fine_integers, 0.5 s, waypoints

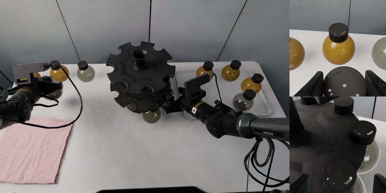R 373 -110 135, 77 41 -49, 44 -90 -5, 63. L 418 358 166, 86 10 -50, 12 -99 0, 41. Camera 1 16 687, 55 -3 -84, -3 -100 2
37332,-10999,13494,-24423,-5297,-14021,6255,41837,35777,16630,-26676,-1686,-15380,4092

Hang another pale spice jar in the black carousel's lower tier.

34777,-31015,14608,-27243,157,-15510,6394,37799,21990,14993,-28103,3718,-15543,3530
